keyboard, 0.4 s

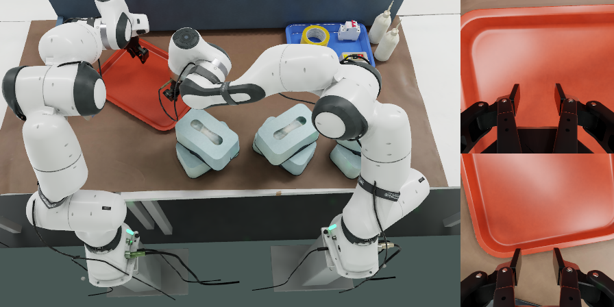R -181 1058 736, -20 97 16, 69 2 73, 41. L -361 1119 952, 5 99 12, 83 3 -56, 48. Camera 1175, 0 90 43, 100 0 0

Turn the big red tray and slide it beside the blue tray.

R> a47 f12 s9 i1 q3 j1 L> a46 r1 w3 k2 q1 j1
